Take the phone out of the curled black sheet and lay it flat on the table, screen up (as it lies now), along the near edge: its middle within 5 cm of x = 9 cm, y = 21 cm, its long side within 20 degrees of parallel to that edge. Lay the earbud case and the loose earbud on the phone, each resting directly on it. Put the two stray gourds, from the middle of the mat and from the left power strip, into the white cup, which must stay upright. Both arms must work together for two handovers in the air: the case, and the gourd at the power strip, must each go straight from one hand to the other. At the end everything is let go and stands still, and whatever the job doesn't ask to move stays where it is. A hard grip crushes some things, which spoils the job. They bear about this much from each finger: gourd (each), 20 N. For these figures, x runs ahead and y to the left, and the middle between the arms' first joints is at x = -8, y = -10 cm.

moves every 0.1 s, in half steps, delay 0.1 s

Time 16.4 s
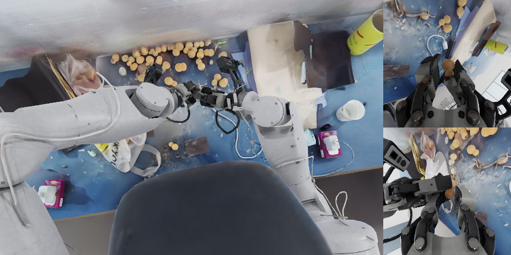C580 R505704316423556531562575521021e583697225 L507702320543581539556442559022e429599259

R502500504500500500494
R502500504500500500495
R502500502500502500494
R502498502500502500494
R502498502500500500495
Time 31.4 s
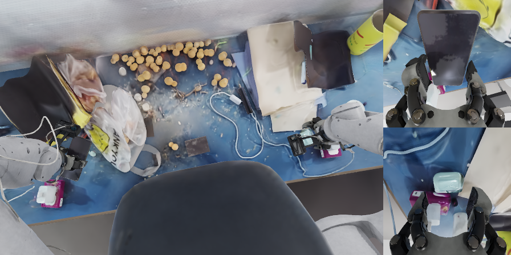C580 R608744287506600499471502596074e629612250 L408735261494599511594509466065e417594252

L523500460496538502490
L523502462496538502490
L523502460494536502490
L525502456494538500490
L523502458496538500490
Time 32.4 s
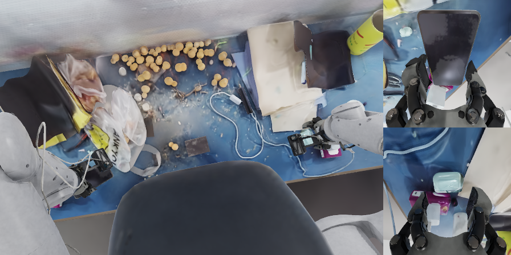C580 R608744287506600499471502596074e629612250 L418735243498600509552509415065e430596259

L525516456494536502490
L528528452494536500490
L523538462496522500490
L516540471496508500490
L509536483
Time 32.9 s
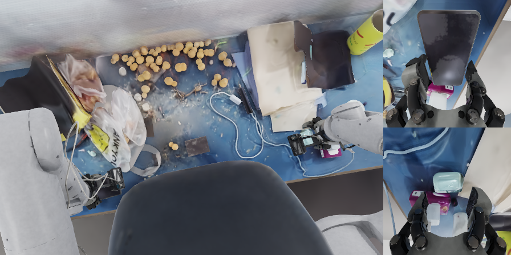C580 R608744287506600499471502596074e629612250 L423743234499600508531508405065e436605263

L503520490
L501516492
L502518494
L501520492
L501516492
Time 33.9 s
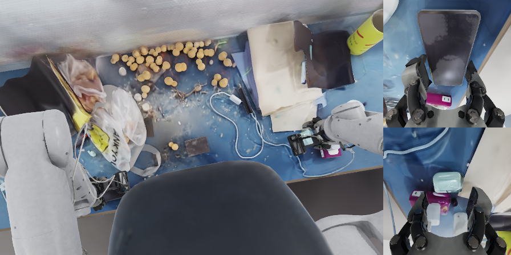C580 R608744287506600499471502596074e629612250 L424750233499600507531507405065e435613265

L498504496e484500495
L500502498498500500514
L500500498498500500511
L500500498500500500508
hold
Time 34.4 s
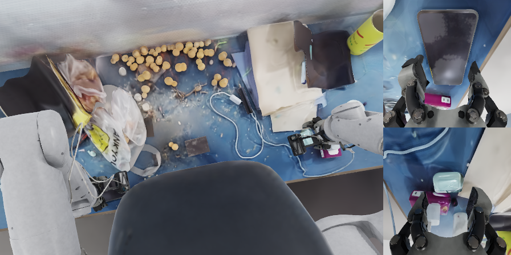C580 R608744287506600499471502596074e629612250 L424750233498600507531507405075e434612264

hold
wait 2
L498476500498502500500
L498452504
L488454531502518498500
L484468547502532494500
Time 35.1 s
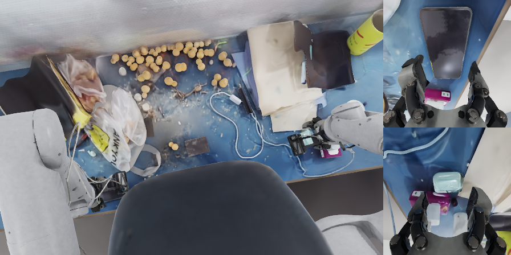C580 R608744287506600499471502596074e629612250 L424743234502600505523505403075e436608264

L476482558502536494460
L474492560502536496460
L476496558500538496467
L478496558500538494487
L476496556500538494495
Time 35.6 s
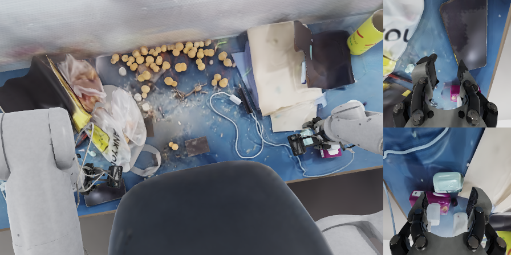C580 R608744287506600499471502596074e629612250 L417741248510600502489503401031e441605264

L476496554500538496500
L478496556500538494500
L478496556500536494500
L478496550500534496500
L483498541500528496500
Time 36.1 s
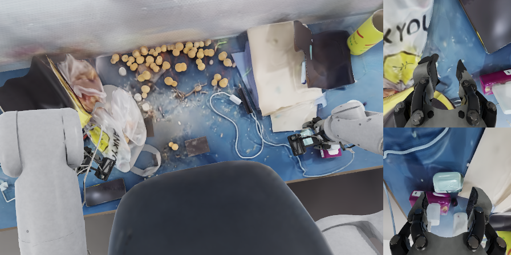C580 R608744287506600499471502596074e629612250 L411740260515599497459504409030e443608265

L487498535500522496500
L492500521500514498500
L493500519500512498500
L495498516500512498500
L493498519502512498500
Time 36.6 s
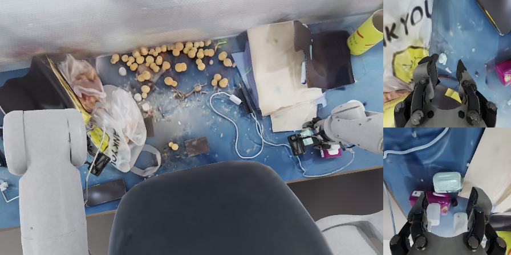C580 R608744287506600499471502596074e629612250 L409740266517598495448504415030e443610265

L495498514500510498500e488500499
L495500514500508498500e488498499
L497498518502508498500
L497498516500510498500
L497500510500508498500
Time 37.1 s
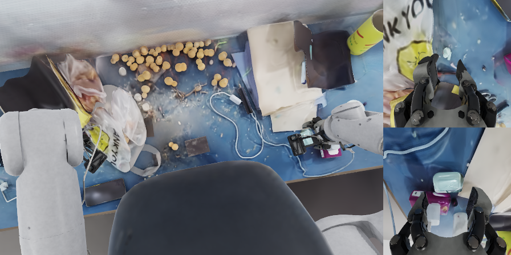C580 R608744287506600499471502596074e629612250 L408740269518598493441505420030e441610265

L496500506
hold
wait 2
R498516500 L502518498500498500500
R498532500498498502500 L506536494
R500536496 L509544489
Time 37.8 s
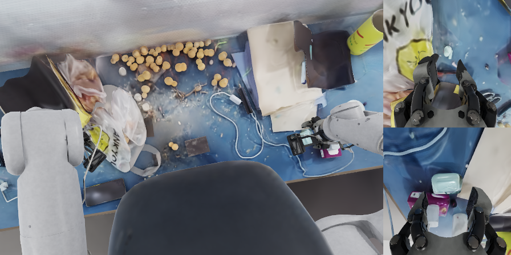C580 R607747288505600499471502596074e629613251 L407743269518598493440505420030e441613265

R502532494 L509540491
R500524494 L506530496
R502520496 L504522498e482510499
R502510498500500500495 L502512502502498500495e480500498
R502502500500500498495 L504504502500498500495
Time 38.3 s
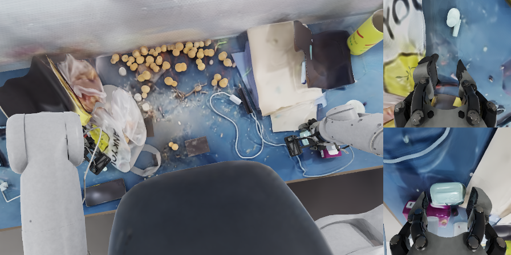C580 R607752287505600499471503596071e628617254 L408750267518598493441505419027e439618266

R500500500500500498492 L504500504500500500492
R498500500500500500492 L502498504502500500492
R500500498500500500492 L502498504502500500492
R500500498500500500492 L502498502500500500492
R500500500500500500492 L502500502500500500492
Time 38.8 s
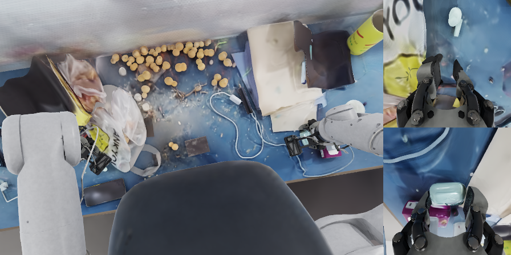C580 R607752287505600499471503596061e628617254 L409750267518598493441505419015e438617266

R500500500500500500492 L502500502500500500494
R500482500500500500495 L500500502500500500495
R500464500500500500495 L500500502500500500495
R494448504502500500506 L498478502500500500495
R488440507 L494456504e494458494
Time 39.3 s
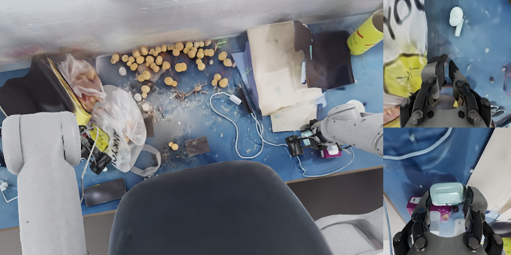C580 R607746286506600498471503596060e629614251 L409749268518598493441505419000e438615265

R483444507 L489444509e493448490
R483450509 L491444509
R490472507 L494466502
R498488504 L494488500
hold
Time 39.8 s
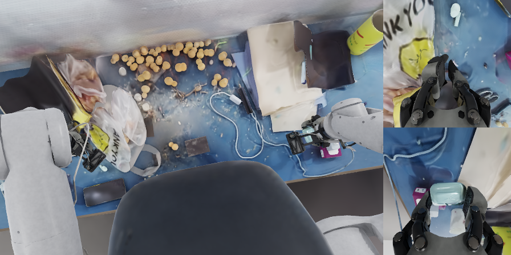C580 R604737288505600499471502596060e629607248 L407739269518598494441506419000e438607264

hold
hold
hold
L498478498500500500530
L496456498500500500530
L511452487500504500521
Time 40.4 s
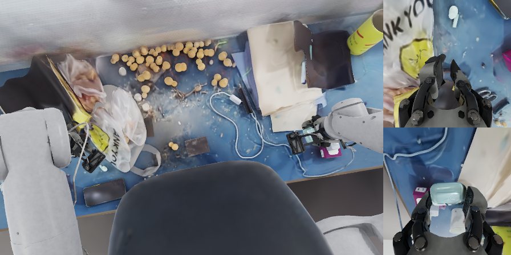C580 R604737287505600499471502596060e629607248 L408734268518598493441505420027e440604263

L526460470500506500505
L537480457500506500500
L543498455
L530504470
L522514478500502500500
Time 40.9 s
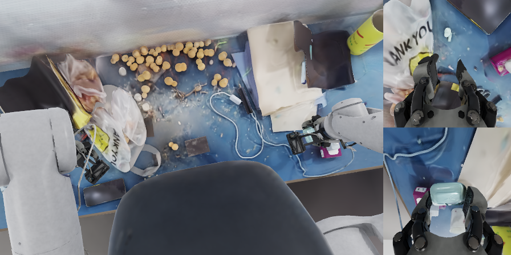C580 R604737287505600499471502596060e629607248 L415731260517598492438505422030e444599262

L519524483502504500500
L524528474
L513516485
L510516493
L506520498
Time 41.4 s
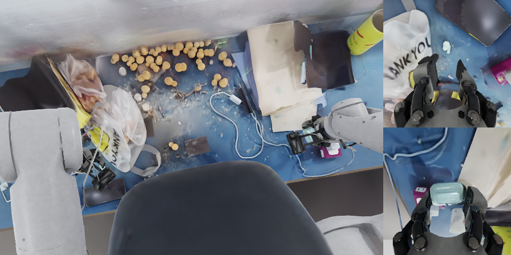C580 R604737287505600499471502596060e629607248 L418736256517598492437505423030e445601263

L508522495
L506518498
L504516500
L504514500
L504514500
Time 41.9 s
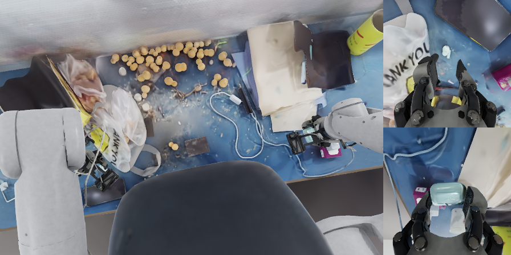C580 R604737287505600499471502596060e629607248 L418739255517598492436505423030e445604264

L504516500
L502510500e486504499
L502504500e488498499
hold
hold
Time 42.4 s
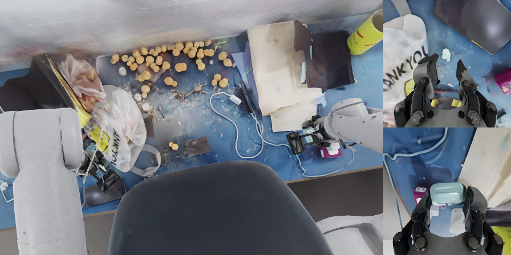C580 R604737287505600499471502596060e629607248 L419741255518598492437505423030e443607265

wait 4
L502518500
L504534500
L508538493500498500500
L506534494
L504526494
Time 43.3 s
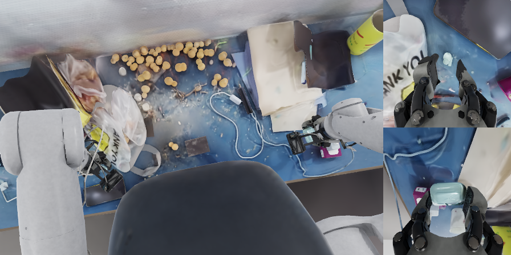C580 R604737287505600499471502596060e629607248 L420748255517598493437506422030e443610265

L504520496
L502510498500498500495
L502504500500498500495
L500502500500500500492
L500502500500500500492
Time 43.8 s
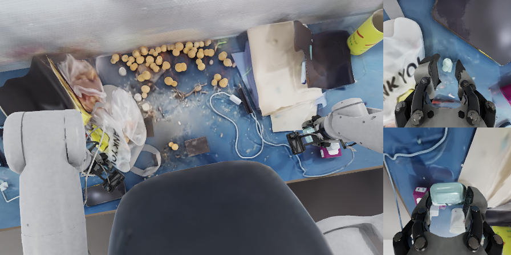C580 R604737287505600499471502596060e629607248 L420750255517598493438506422024e442613266

L500500500500500500492
L500500498498500500492
L500500498498500500492
L500500500500500500493
L500500500500500500495
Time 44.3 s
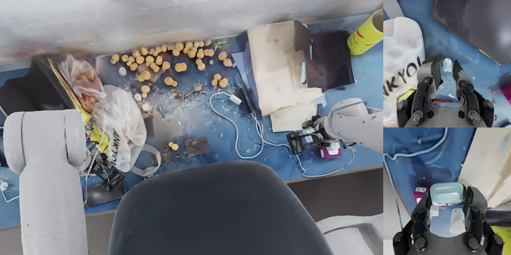C580 R604737287505600499471502596060e629607248 L420750255517598493438505422017e442612266

L500500500500500500506
L498478502
L494456504
L491444509
L489442509
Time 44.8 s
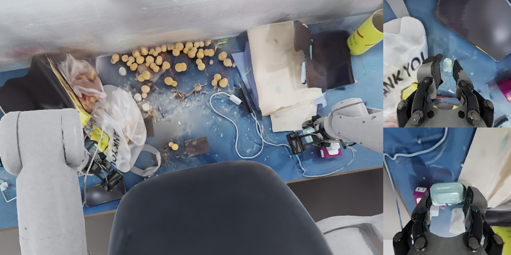C580 R604737287505600499471502596060e629607248 L420743255518598493438505422017e443608265

L492464507
L496488504
hold
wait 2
R480484504 L494498476500490500500
R460468505 L491498455500480500500
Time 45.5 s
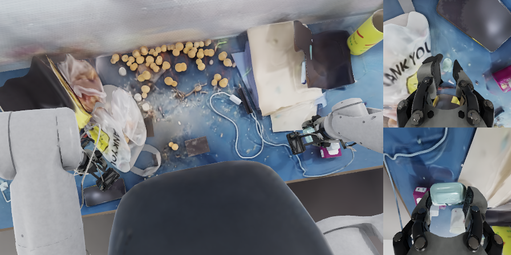C580 R603736287506600498471503596060e628606248 L419739255518598493439506421017e442603264

R445456510 L485498439500474500500
R442452508500498502500 L485498439500472500500
R460466507 L489498457498480500500
R458470507498500504500 L491500455500480500500
R448468502495504508500 L488500445502474500500
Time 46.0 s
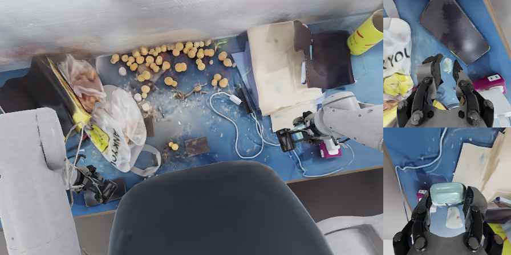C580 R590726288503600496472504596060e625601250 L417739240519598498458506409017e435604262

R434468503493504513500 L485510433498472500500
R434470501491504515500 L485522441498476500500
R434476497487506517500 L493532464498486500500
R431480495486510521500 L497538484
R431484493484512523500 L500532502
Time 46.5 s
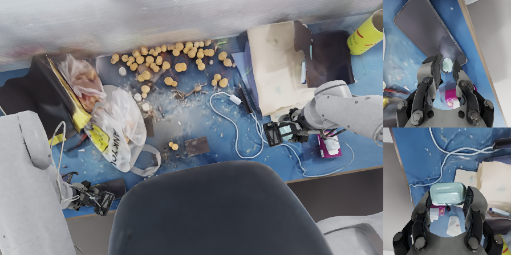C580 R574719287488598487477510597060e623600253 L415744230519598499471505405017e429609262

R431488491484512525500 L500522500
R431490491482512525500 L500512500
R431490489482512525500e484508525 L500506500
R431490489482512525500e484508525 L500502502502500500514
R433490489482512525500 L500500502502500500512
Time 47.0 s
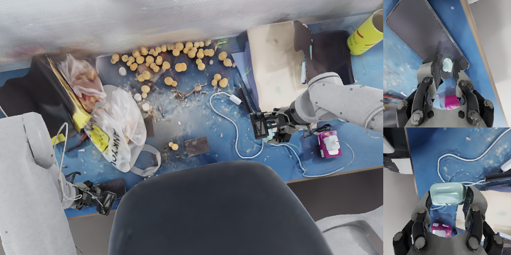C580 R554715284461588473485523596060e620603258 L415747230519598500471505405024e428610262

R431490489480512528500 L500474500500498500508
R431488489480512528500 L500448500e501444488
R437490489484512523500 L509434511504502494500e501432484
R441492488484510521500 L520432521507502485500
R455494491487508517500 L517446519507502487500
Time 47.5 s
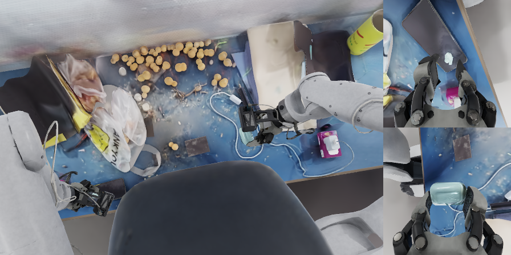C580 R537711282441573466489534593060e618608263 L418735232525597501471509405028e427601259

R451494492487508519500 L526456528509502481536
R437490491484512523500 L543458535510504471536
R431490489480512526500 L545458543514504467524
R431490487480512526500 L545460543514504467506
R431490487480512526500 L545460541514504469500
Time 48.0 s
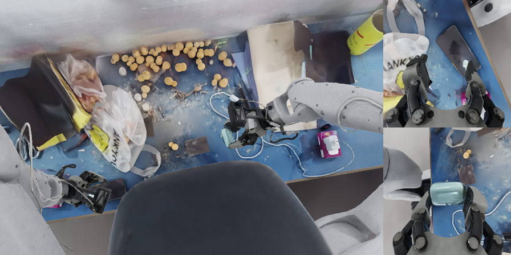C580 R523708280425555463489545589060e615615268 L428726239547588507472523407064e423593254

R431490487480512528500 L549460542514504469500
R431492487480512528500 L549460542514504467500
R431492485480512526500 L550460544514506467500
R431490485480512526500 L549460542514506467500e475504488
R431490485480512526500 L549458542514504467500
